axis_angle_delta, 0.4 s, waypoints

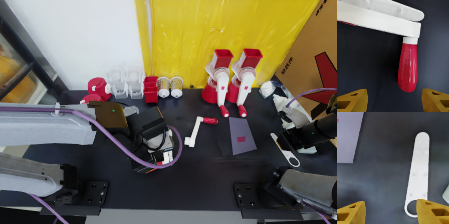R 156 -402 80, 17 8 -98, 31 -95 -2, 45. L 101 77 67, 8 -20 -98, -93 -36 0, 46. Camera -82 9 553, 61 1 -79, 1 -100 0

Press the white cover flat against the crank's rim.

right position: -0.8 -1.4 -0.9; rotation: -0.49 0.72 0.49 2.7; gripper: 4.4
left position: 1.1 -1.3 2.7; rotation: -0.86 -0.31 -0.41 4.2; gripper: 4.6
